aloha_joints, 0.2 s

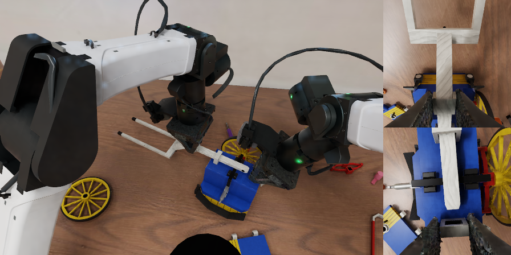R joints 12 88 58 -44 -22 -52, 296 -123 119, 18 41 -90, 92 -40 0, 26. L joints -30 123 109 -74 4 -99, 356 21 124, 0 -7 -100, 92 -38 3, 20. Camera -25 2 567, 70 4 -71, 9 -100 3
[-0.525, 2.144, 1.901, -1.287, 0.070, -1.735, 0.22, 0.218, 1.537, 1.020, -0.774, -0.386, -0.903, 0.28]

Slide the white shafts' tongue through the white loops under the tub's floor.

[-0.494, 2.160, 1.894, -1.284, 0.093, -1.704, 0.18, 0.221, 1.538, 1.015, -0.757, -0.383, -0.903, 0.22]
